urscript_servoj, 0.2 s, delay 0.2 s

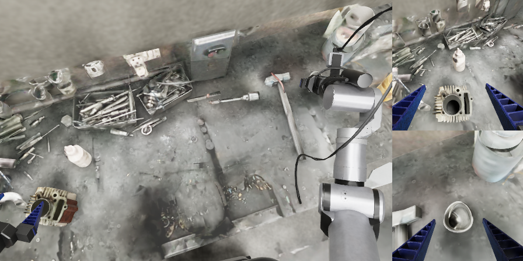R joints -47 -38 -17 -60 -21 65 -88, 598 -508 64, 67 -22 -71, -31 -95 1, 84. L joints 45 66 59 -123 109 51 117, 341 414 220, 76 -31 -57, -38 -93 1, 103. Camera 197 5 885, 34 -7 -94, -19 -98 0
servoj([-0.8251, -0.6603, -0.2953, -1.0402, -0.3706, 1.1363, -1.5329]) # right
rq_move(48) # right
servoj([0.7905, 1.1489, 1.0245, -2.1507, 1.8999, 0.8845, 2.0354]) # left
rq_move(0) # left

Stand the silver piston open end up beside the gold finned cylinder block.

servoj([-0.8775, -0.6550, -0.2828, -0.8955, -0.3688, 1.0477, -1.5638]) # right
rq_move(150) # right
